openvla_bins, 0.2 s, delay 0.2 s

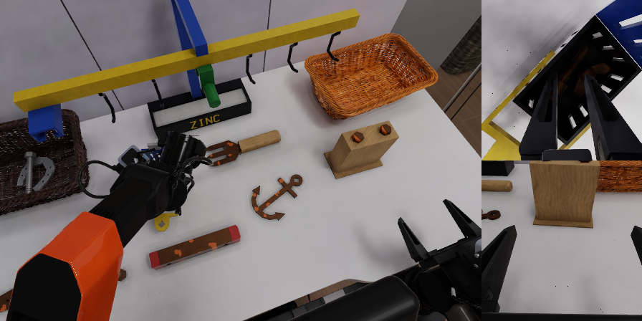R 345 100 561, -34 -80 49, 94 -31 15, 97. L -169 58 663, -28 4 96, 66 -72 22, 23. Camera 655, 0 -46 -89

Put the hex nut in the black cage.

128 128 128 128 128 128 255 121 138 114 120 135 148 74
